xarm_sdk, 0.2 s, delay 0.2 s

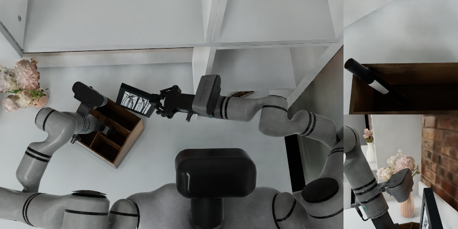R 318 101 293, 31 86 -41, 94 -34 -2, 14. L 320 275 96, 28 -20 -94, -57 -82 0, 61. Camera -54 71 1219, 33 -1 -94, -4 -100 0
right.set_servo_cartesian([318.3, 100.9, 293.4, -177.3, -65.5, 67.4])
right.set_gripper_position(185)
left.set_servo_cartesian([320.2, 274.6, 95.5, -180.0, -20.2, -34.8])
left.set_gripper_position(812)

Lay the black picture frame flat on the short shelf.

right.set_servo_cartesian([276.7, -9.3, 297.3, -231.9, -67.7, 125.3])
right.set_gripper_position(0)
left.set_servo_cartesian([311.5, 284.8, 125.1, -179.2, -21.5, -34.3])
left.set_gripper_position(848)
